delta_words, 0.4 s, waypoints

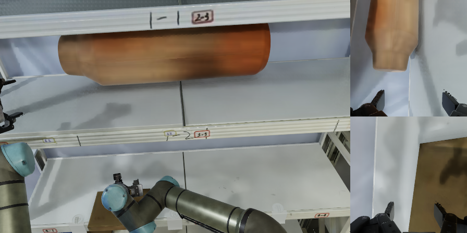R -266 927 721, -16 74 65, 14 67 -73, 66. L -465 420 658, 21 32 93, 4 94 -33, 87. Camera 1032, -3 61 79, 100 5 0

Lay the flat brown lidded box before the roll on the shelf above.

R up 10 near 100 tipaway 13 ccw 8 tipleft 3 L down 1 tipnear 1 open 1
